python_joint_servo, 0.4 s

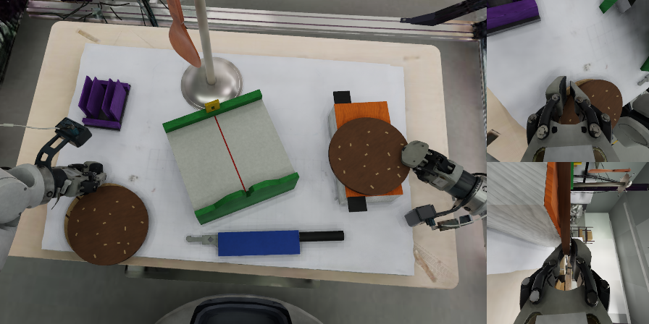R joints -65 -48 64 -46 -133 21 -72, 508 -275 78, 48 88 0, 0 0 100, 9. L joints 90 -41 -82 -88 23 -25 -58, 419 363 25, 38 -44 -81, -40 -87 28, 4. Camera 192 37 906, 31 2 -95, 8 -100 0
right.servo_j([-1.128, -0.840, 1.124, -0.807, -2.313, 0.368, -1.265])
right.gripper.move(0.009)
left.servo_j([1.576, -0.710, -1.431, -1.529, 0.405, -0.435, -1.005])
left.gripper.move(0.004)

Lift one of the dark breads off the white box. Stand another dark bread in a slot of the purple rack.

right.gripper.move(0.000)
left.servo_j([1.641, -0.681, -1.462, -1.603, 0.380, -0.402, -1.014])
